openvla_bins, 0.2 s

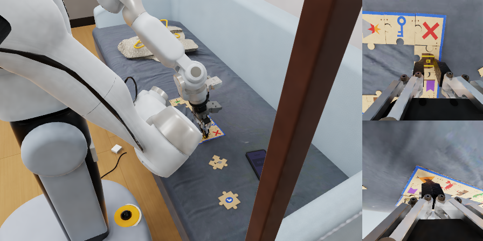R -7 88 1158, 31 44 85, -78 -39 49, 0. L 96 54 1190, 19 70 69, 45 57 -69, 18. Camera 823, -1 -77 -64

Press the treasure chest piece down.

128 128 128 128 128 128 0 129 126 127 128 128 128 48
